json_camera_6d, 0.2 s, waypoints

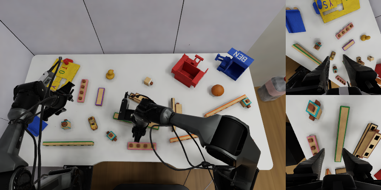R -15 131 796, -9 36 93, 21 -90 37, 55. L -307 36 737, 5 20 98, 57 -81 13, 41. Camera 854, -4 -40 -92
{"right": {"position": [-0.015, 0.131, 0.796], "rotation": [-0.973, -0.229, -0.010, 0.209, -0.904, 0.372], "gripper": 0.055}, "left": {"position": [-0.307, 0.036, 0.737], "rotation": [-0.821, -0.550, 0.153, 0.569, -0.812, 0.133], "gripper": 0.041}}

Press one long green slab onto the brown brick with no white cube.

{"right": {"position": [-0.013, 0.086, 0.799], "rotation": [-0.940, -0.337, -0.048, 0.299, -0.885, 0.356], "gripper": 0.056}, "left": {"position": [-0.332, 0.054, 0.750], "rotation": [-0.866, -0.469, 0.174, 0.496, -0.851, 0.171], "gripper": 0.040}}
